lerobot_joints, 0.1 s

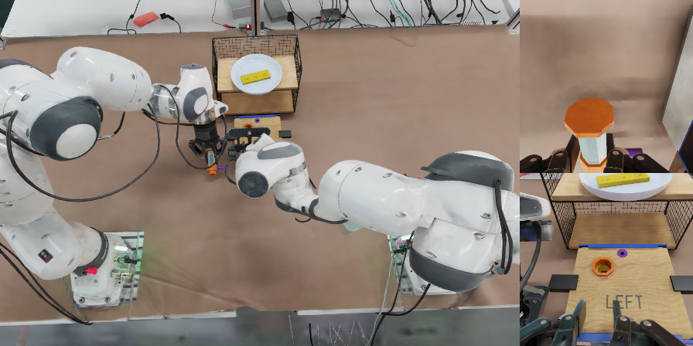R joints -57 -39 123 -121 -31 156 103, 324 39 142, 70 0 -71, 1 -100 0, 31. L joints -44 23 4 -125 -25 126 -22, 317 179 48, -42 -2 -91, 2 -100 2, 27. Camera -185 17 1055, 40 -1 -91, -4 -100 -1
{"right_j1.pos": -56.7, "right_j2.pos": -39.3, "right_j3.pos": 122.9, "right_j4.pos": -120.9, "right_j5.pos": -30.9, "right_j6.pos": 155.6, "right_j7.pos": 103.1, "right_grip.pos": 37, "left_j1.pos": -43.9, "left_j2.pos": 22.9, "left_j3.pos": 4.3, "left_j4.pos": -124.7, "left_j5.pos": -25.0, "left_j6.pos": 126.4, "left_j7.pos": -21.6, "left_grip.pos": 33}

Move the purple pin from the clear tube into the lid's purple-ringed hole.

{"right_j1.pos": -56.7, "right_j2.pos": -39.3, "right_j3.pos": 122.9, "right_j4.pos": -120.9, "right_j5.pos": -30.9, "right_j6.pos": 155.6, "right_j7.pos": 103.1, "right_grip.pos": 36, "left_j1.pos": -43.8, "left_j2.pos": 12.4, "left_j3.pos": 4.0, "left_j4.pos": -130.6, "left_j5.pos": -24.8, "left_j6.pos": 127.4, "left_j7.pos": -12.4, "left_grip.pos": 0}
